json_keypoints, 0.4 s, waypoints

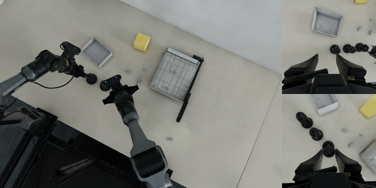R 280 26 75, 27 31 -91, 76 -65 1, 35. L 283 240 119, 22 -6 -97, -8 -100 4, 52. Camera 130 -156 1101, 17 8 -98, 43 -90 0
{"right": {"points": [247.1, -10.7, 184.4, 258.7, 43.9, 74.6, 301.0, 8.2, 75.2]}, "left": {"points": [256.4, 246.9, 235.5, 280.0, 204.4, 120.1, 285.8, 276.2, 117.3]}}

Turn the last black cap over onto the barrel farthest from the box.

{"right": {"points": [249.5, -6.5, 178.2, 265.4, 45.0, 68.9, 297.8, 18.1, 69.1]}, "left": {"points": [256.4, 246.7, 235.5, 280.1, 204.5, 120.0, 285.9, 275.8, 117.3]}}
